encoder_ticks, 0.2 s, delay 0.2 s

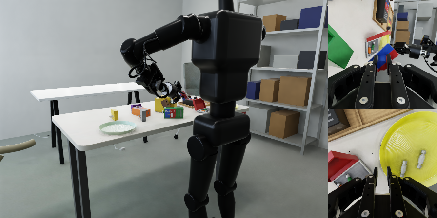R joints 100 -38 -61 98 -6 5 -16, 303 -311 67, 11 2 -99, -39 -92 -6, 22. L joints -44 37 6 -94 37 -7 -20, 278 20 138, 27 -90 -34, 9 -33 94, 19. Camera -728 878 369, 79 -57 -23, -59 -81 0
3182,1619,1351,3167,1976,2106,1868,22,1548,2472,2120,974,2471,1973,1820,19

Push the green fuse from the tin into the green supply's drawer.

3182,1821,1465,3111,2035,2169,1760,23,1548,2472,2120,974,2471,1973,1820,0
